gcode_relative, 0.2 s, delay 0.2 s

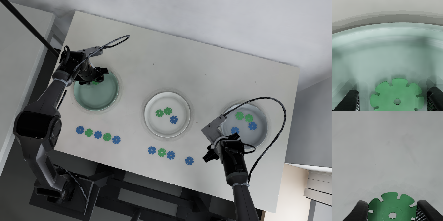R 287 -203 62, 1 -1 -100, 80 -60 1, 31. L 406 331 17, -2 0 -100, 50 -86 -1, 43. Camera 224 -37 986, 15 6 -99, 29 -96 -1

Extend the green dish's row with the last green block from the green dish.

T1 G91 G1 X-18.7 Y10.6 Z-4.2 A-0.1 B0.2 C2.1 S24.6
T2 G91 G1 X-0.2 Y0.8 Z0.2 A-0.1 B0.0 C0.2 S41.5
